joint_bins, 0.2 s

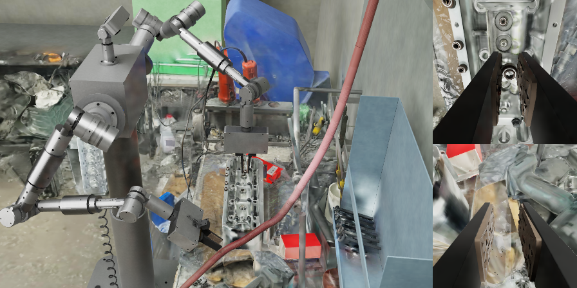R joints 61 -105 -69 -132 32 54 -10, 372 -437 157, 78 2 -62, 0 -100 -2, 19. L joints -55 113 73 -56 -28 -68 54, 441 -123 217, 1 -1 -100, 100 4 1, 12. Camera 487 -1560 1301, -9 82 -56, 99 10 0

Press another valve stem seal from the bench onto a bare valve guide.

128 128 128 128 128 128 128 64 152 141 129 138 130 145 125 19
